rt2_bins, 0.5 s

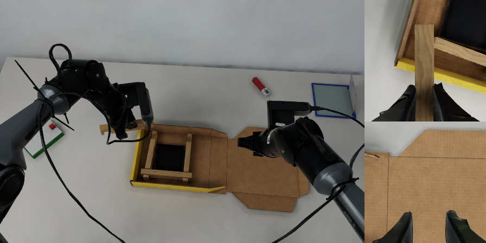R 309 -205 145, 34 2 -94, 2 -100 -1, 25. L 360 121 124, 4 -26 -96, -96 -27 3, 14. Camera 14 -31 821, 45 3 -89, 6 -100 0

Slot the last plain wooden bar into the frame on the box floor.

0 128 128 128 128 128 128 188 113 113 133 123 124 98 255
